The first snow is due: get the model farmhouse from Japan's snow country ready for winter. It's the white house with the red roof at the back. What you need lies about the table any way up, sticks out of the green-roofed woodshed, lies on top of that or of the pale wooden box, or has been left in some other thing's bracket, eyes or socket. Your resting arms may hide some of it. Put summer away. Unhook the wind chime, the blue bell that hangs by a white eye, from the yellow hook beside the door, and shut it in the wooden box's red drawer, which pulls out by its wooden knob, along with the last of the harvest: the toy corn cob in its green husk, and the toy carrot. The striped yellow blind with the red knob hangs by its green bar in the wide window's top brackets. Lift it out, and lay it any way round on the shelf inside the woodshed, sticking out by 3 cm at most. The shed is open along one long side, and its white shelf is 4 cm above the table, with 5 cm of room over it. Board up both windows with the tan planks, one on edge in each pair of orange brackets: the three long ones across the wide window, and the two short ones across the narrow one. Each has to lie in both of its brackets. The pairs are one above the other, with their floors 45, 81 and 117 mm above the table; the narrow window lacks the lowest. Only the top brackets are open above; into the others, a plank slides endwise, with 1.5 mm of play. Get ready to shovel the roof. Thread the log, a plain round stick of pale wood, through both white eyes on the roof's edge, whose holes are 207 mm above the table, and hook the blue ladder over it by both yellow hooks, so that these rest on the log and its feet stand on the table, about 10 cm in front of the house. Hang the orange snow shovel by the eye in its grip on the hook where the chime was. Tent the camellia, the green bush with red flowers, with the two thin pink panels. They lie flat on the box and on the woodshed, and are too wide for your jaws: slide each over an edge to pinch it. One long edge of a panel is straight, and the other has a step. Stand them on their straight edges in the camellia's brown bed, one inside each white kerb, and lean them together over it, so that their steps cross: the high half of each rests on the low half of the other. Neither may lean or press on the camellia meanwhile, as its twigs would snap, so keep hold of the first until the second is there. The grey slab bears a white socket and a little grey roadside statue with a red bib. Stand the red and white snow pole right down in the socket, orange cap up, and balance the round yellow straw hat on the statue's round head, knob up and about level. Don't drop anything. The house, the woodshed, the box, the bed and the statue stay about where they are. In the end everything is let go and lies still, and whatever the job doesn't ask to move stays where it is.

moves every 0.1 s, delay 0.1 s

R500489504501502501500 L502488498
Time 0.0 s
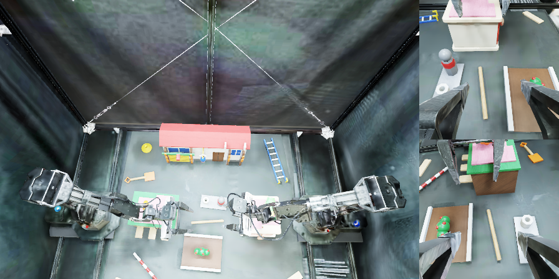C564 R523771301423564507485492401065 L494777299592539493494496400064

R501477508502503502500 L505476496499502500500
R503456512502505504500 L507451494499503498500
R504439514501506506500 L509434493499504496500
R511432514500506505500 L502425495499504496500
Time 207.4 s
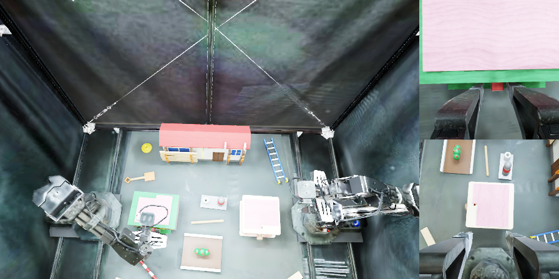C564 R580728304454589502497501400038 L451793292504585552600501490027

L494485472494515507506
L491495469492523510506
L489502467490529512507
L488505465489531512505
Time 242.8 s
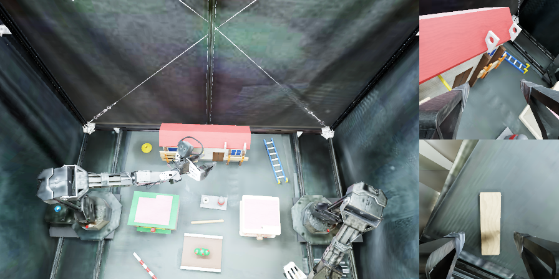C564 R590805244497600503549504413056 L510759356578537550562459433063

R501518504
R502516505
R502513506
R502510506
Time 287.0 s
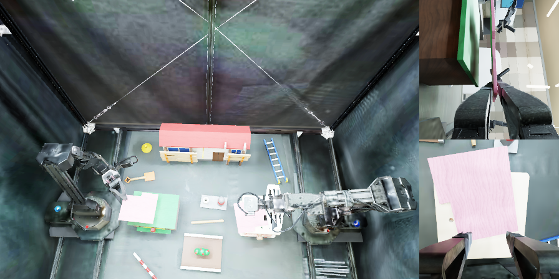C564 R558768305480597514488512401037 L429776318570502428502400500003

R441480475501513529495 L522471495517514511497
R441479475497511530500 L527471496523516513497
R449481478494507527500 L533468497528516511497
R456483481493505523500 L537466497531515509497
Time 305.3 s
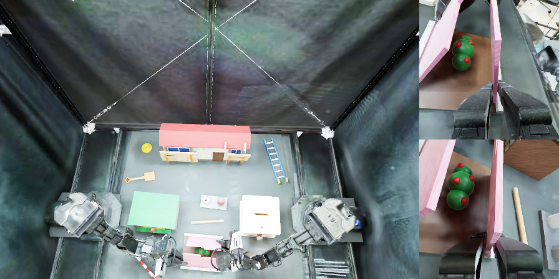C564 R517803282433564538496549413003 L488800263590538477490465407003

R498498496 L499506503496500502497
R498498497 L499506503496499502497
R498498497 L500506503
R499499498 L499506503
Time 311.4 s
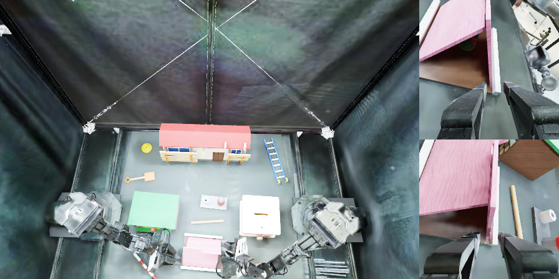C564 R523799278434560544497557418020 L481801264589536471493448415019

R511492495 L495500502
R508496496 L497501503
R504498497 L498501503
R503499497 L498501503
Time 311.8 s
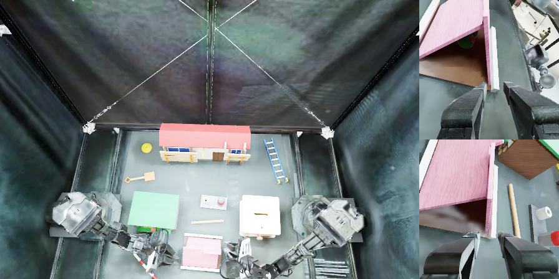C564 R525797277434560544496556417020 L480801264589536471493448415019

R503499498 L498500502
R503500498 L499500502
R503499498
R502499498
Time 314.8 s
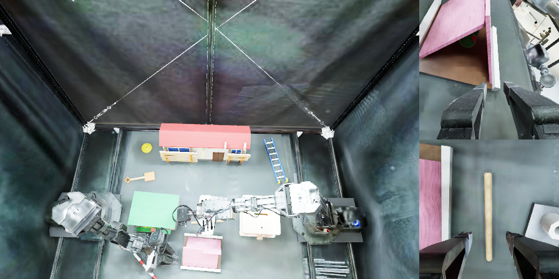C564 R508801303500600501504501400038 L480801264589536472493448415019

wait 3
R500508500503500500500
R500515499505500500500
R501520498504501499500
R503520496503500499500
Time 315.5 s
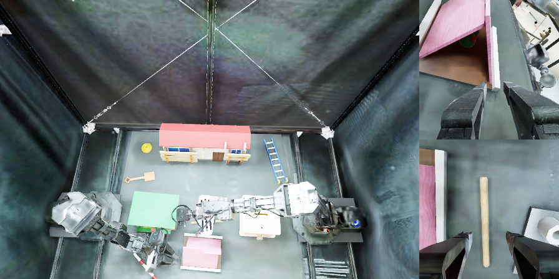C564 R506804304498600504503505400038 L480801264589536472493448415019

R504519496
R505517497
R505513497
R506510497
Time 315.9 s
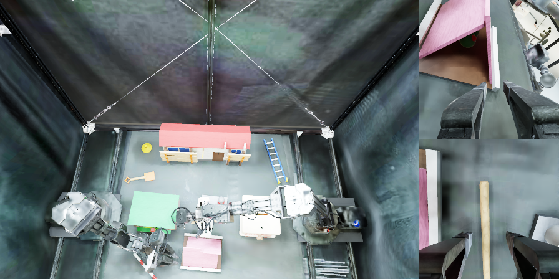C564 R506809304498600506503506400038 L480801264589536472493448415019

R506507497500500498495
R506506497500500498495
R506505497500500498490
R506503498501500499490
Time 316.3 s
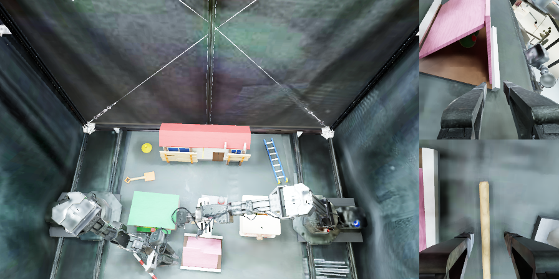C564 R506810304499600506503506400031 L480801264589536472493448415019

R506503498501500499490
R506503497500500499490
R504501497500500499490
R504501499500500499491
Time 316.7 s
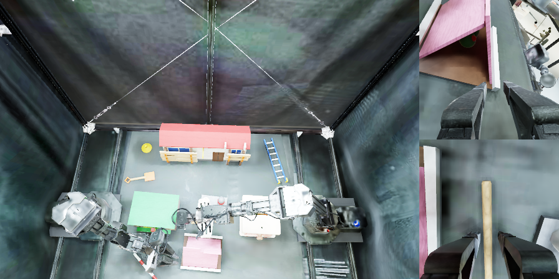C564 R506811303498600506503506400016 L480801264589536472493448415019

R503501499500500499492
R504502498500500499494
R503501498500500499495
R503502498500500499495
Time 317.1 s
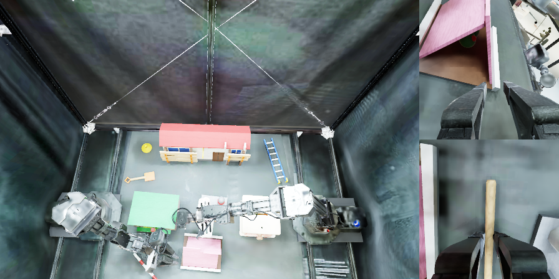C564 R507811304499600507503507400008 L480801264589536472493448415019

R502501498500500499495
R502501498500500499495
R501501498500500500505
R501501498
R501501498
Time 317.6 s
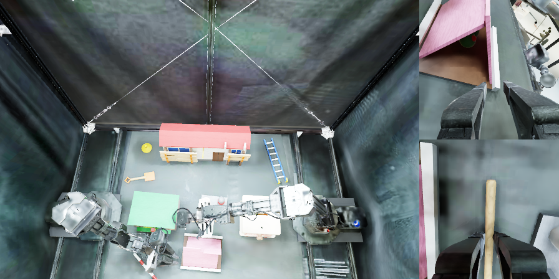C564 R507811304499600507503507400008 L480801264589536472493448415019

hold
R501502499
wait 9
R501495499 L501490499506500498500
R501488499 L501481497511501495500
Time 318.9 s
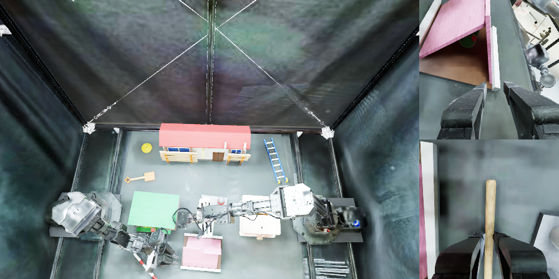C564 R507811303499600506503506400008 L480800265589536473494451413019

R500477499 L500467497519503492500
R497466501 L501458497524504491500
R492449506494507506500 L502455504527505491500
R488436510489513510500 L501457509527506492500
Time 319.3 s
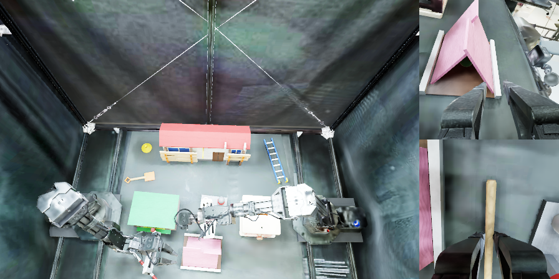C564 R511805301504600504502504400008 L479788266592534479485482403019

R486428518484520514500 L503461518528506492500
R486424524481525516500 L504463523528506492500
R487423525479526517500 L506467530529504492516
R488423524479525518500 L506471535529503493516
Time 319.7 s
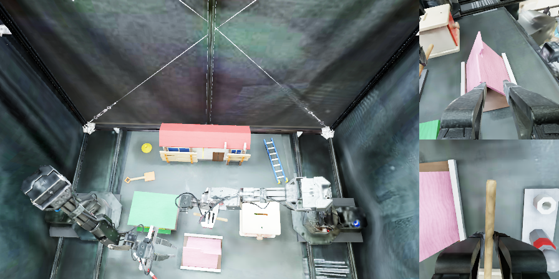C564 R509784306489598483477481405008 L479775273593532484476522405026

R490432521482521517500 L506475538530503493509
R492440518485518515500 L505478540530502493500
R494455514489513511500 L506481541531501493500
R495464511492509509500 L506484541531501493500
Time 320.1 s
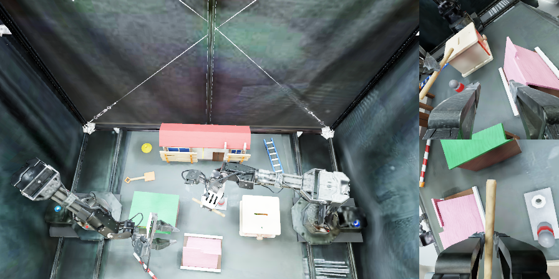C564 R507766311470590469461459418008 L481767287596528493477559423035

R496476509496505507500 L507487541531500493500
R497484508499503505500 L508488540532499493500
R497489507500502504500 L508489537533499493500
R497490507501501503500 L508488534532500493500
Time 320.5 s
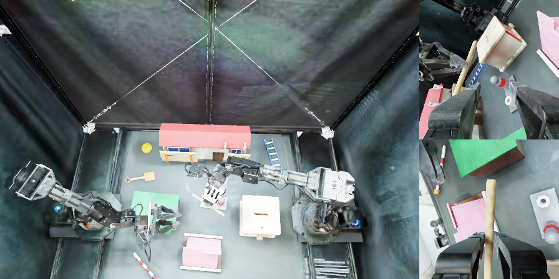C564 R507763311466588466460454421008 L483762300598520502484587453035

R497490507501501503500 L506491532532500494500
R497490507501501504500 L505492530533500495500
R497491507501501503500 L504492527533501495500
R497492505 L503494524533502496500
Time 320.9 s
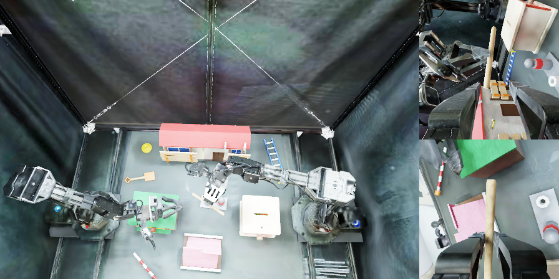C564 R507761312465587467459454421008 L485758311599510508491599492035

R497496503 L502495519528502496500
R498498501 L501498515524502497500
L500499509517502498500
L500501507512502499500
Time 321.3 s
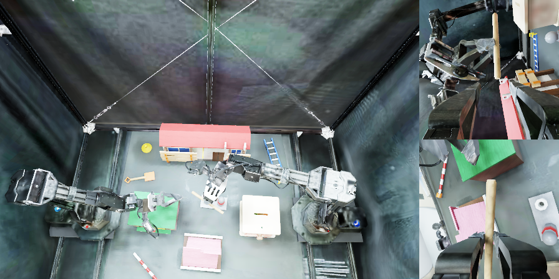C564 R506760313464587467460454421008 L484756316600502507497597524035

L501502503506501500500
L502503503
L501504501
L502504501
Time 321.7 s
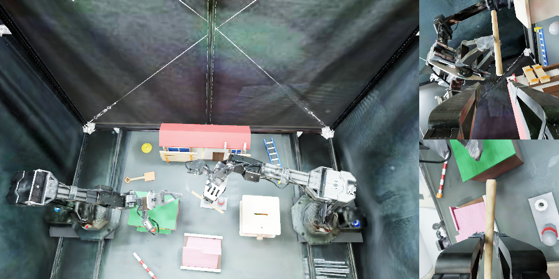C564 R506760313464587467460454421008 L484755317600501506498595530035

L502504502
L502504502
L501502501
hold
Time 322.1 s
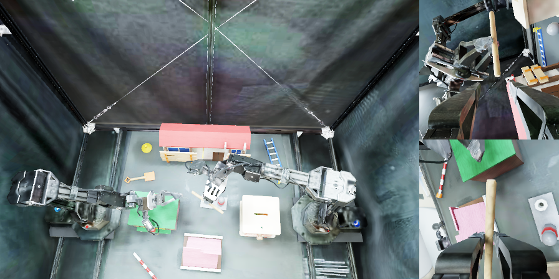C564 R506760313464587467460454421008 L484756317600501506497595530035

hold
hold
hold
L509501502498501500500
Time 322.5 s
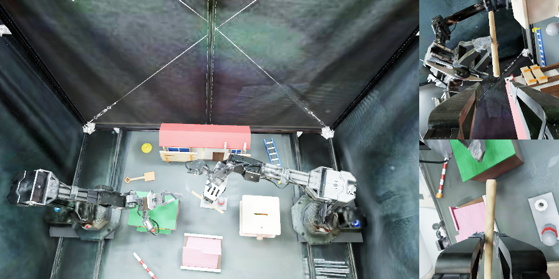C564 R506760313464587467460454421008 L484756317600502506497596529035

L517502504498502499500
L524500505498503498500
L527498505499504498500
L524497502500503498500
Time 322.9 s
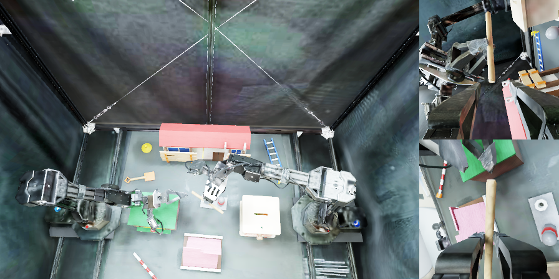C564 R506760313464587467460454421008 L490758318600502504497597526035

L520496501
L515496499
L512495498
L508495498
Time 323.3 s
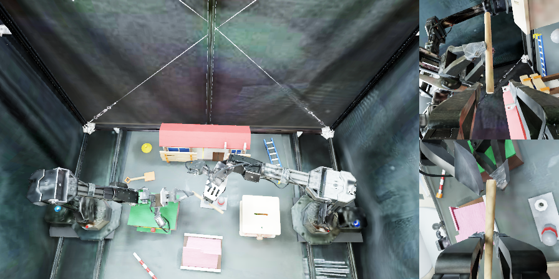C564 R506760313464587467460454421008 L496759319600502503498597526035

L505495498
L503495498500501499492
L502495497500501499492
L502495497500501499484
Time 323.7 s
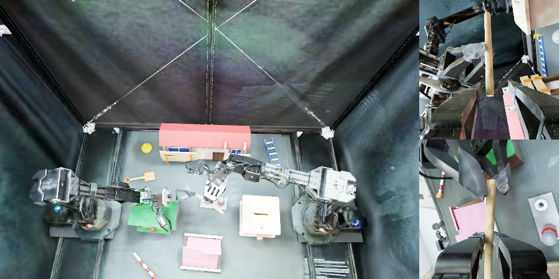C564 R506760313464587467460454421008 L497759319600502503498597525028

L502494497501501499484
L501495498501501499486
L500497498500501499489
L500499499500501500491
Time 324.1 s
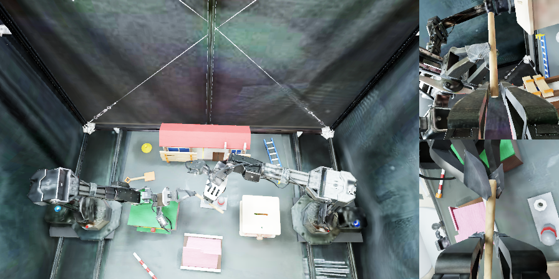C564 R506760313464587467460454421008 L497757319600501502499597526009

L500500499500500500493
L500501499500500500495
L500501499500500500495
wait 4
R500500500500500500514
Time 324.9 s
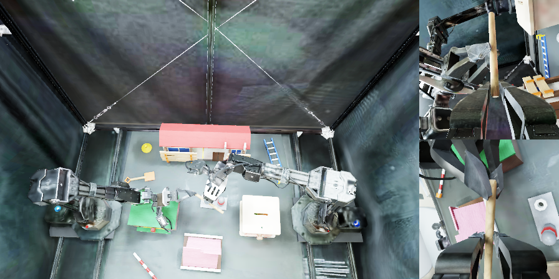C564 R506760313464587467460454421008 L497757319600501502499597526009

R500500500500500500514
R503493503500500500509
R507486506 L499500502
R510479509 L499500502
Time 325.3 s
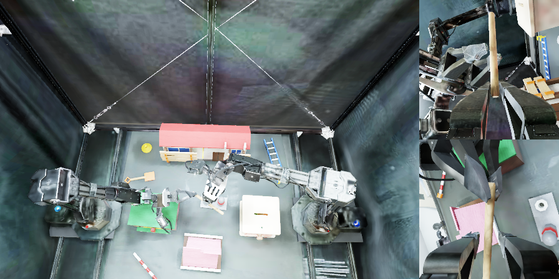C564 R506759313464587467460453421020 L497757318600500501499597526009

R512472511 L499500502
R511474511 L499500502
R510479508
R507487505
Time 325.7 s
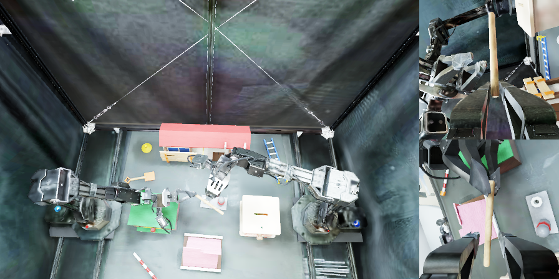C564 R509752316464587467461453421020 L497758318600500501499597526009

R505492503
R504495502
R504495502
R503495501
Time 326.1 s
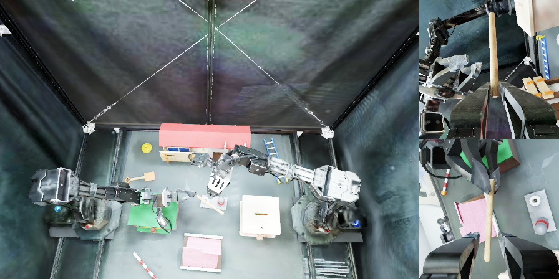C564 R510751316464587466461453421020 L497758319600501502499597526009

R503496502
R502497501
R501498501
hold
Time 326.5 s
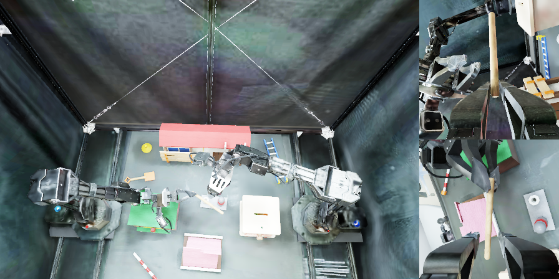C564 R510750317464587467460454421020 L497757319600500502499597526009

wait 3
R511497498503497501500 L499501513495497502492
R522494496505495501500 L497502525490494504492
R540491492509492501500 L494502546483488506492
R553490489512490501500 L492501558478485506492
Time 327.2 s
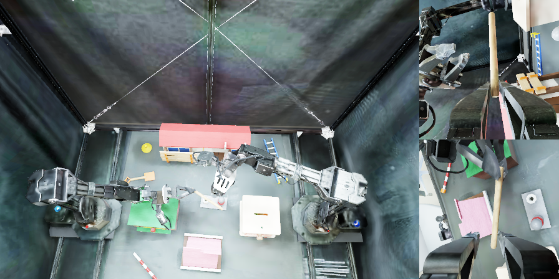C564 R517746317463588471464457417020 L496759326599506508493599514009

R561489487513488502500 L492498566476481505492
R563489485514487501500 L492498569475480504492
R564491485514488501500 L493498568474479503492
R563491485514489501500 L492498569475478502492
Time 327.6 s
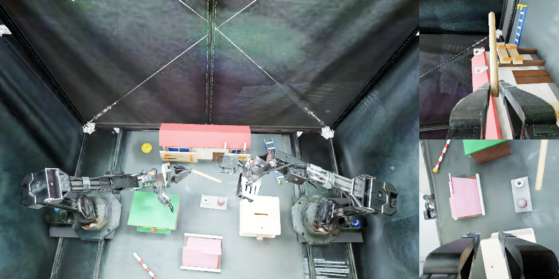C564 R538738313461590482477472407020 L492761350594519528487597478009

R563493486513490501500 L494496560479479500492
R562493486513490501500 L495496552482482499492
R561494487513491501500 L499499538486487499492
R560494487513492501500 L500499528490490499492
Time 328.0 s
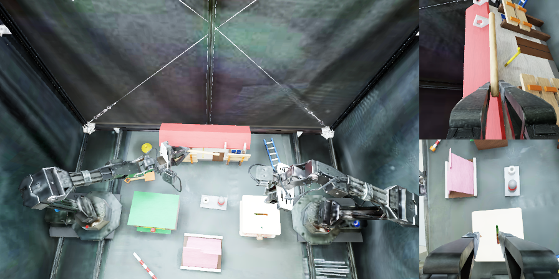C564 R561731309456589494488487402020 L489760368586528543494588453009

R552497489511493499500 L503498515495495500492
R543499491509494498500 L504497507498498499492
R529503494506496497500 L503498506
R519506496504498497500 L502498505
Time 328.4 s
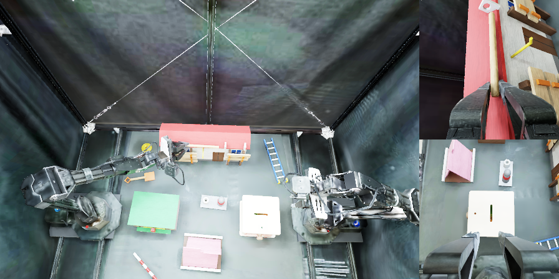C564 R578726305451587501496499400020 L489760371584530545496586450009

R507509498502499496500 L502499505
R500511500501499495500 L502499505
R496512501501500494500 L501499505
R494512501500500494500 L501499504
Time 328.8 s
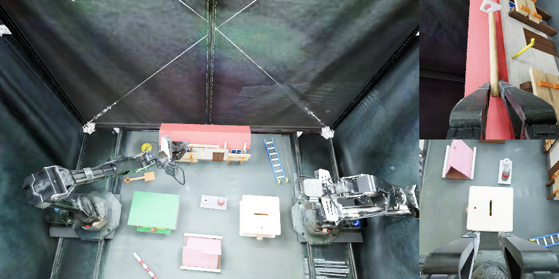C564 R582725305450586503496501400020 L490760371584529545497586450009

R494512500500500494500 L499501503
R494512500500499494500 L499501502
R495510500500499496500
R497506500
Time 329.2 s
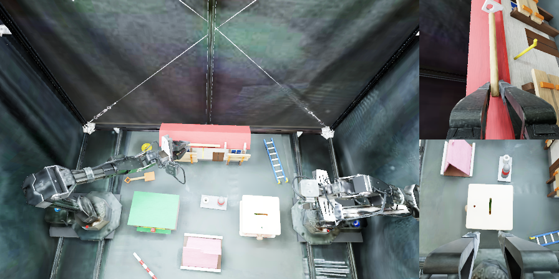C564 R581727305453588503496501400020 L490760372584529545497586450009

R498503500 L499501501
L499501501
hold
hold
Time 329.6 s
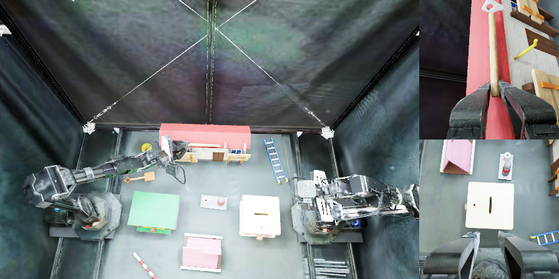C564 R580728305454589502497501400020 L490760372584529545497586450009

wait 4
L501501501
L502502501500499500492
L503502501
L504502500
L505503499
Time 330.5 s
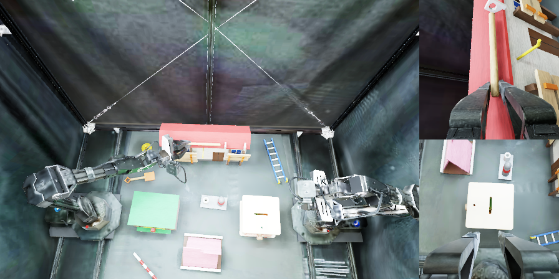C564 R580728305454589502497501400020 L491759373584528546498587450009

L505504498
L506504497
L506504496
L505504496
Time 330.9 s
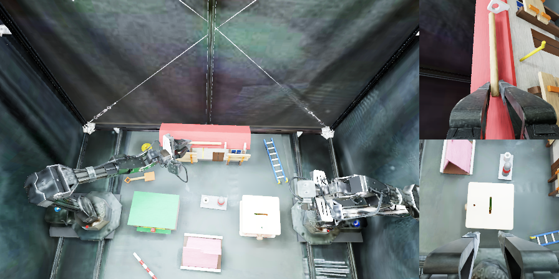C564 R580728305454589502497501400020 L492758373584527547499587450009

L504505495
L503505495
L503505495
L503505495
